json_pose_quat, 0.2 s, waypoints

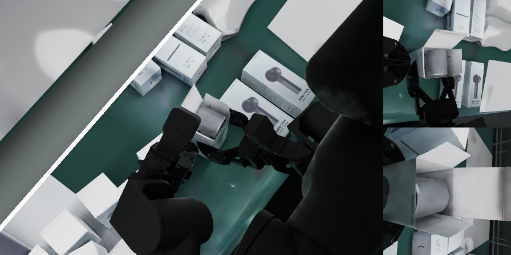R 276 2 103, 86 12 -50, 14 -99 0, 71. L 267 92 230, 7 -57 -82, -99 -12 0, 0. Camera 87 313 1254, 19 -24 -95, -79 -61 0
{"right": {"position": [0.276, 0.002, 0.103], "rotation": [0.036, -0.863, -0.063, -0.501], "gripper": 0.071}, "left": {"position": [0.267, 0.092, 0.230], "rotation": [0.197, 0.715, -0.632, 0.225], "gripper": 0.000}}

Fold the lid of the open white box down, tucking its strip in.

{"right": {"position": [0.274, 0.006, 0.103], "rotation": [0.032, -0.864, -0.052, -0.501], "gripper": 0.066}, "left": {"position": [0.266, 0.093, 0.231], "rotation": [0.197, 0.715, -0.632, 0.224]}}
